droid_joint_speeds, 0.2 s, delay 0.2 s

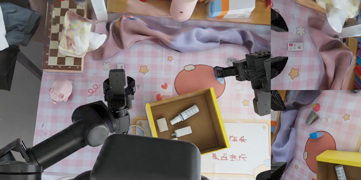R joints -40 -70 55 -113 73 -55 41, 383 -288 202, 30 9 -95, -30 95 -1, 105. L joints -4 29 -56 -105 62 15 65, 341 84 72, 61 7 -79, 10 -99 -1, 56. Camera 118 18 1263, 16 1 -99, 4 -100 0

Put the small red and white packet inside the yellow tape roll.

[0.00, 0.00, 0.00, 0.00, 0.00, 0.00, 0.00, 0.00, -0.18, -0.25, 0.01, 0.63, -0.06, -0.10, -0.34, 0.48]
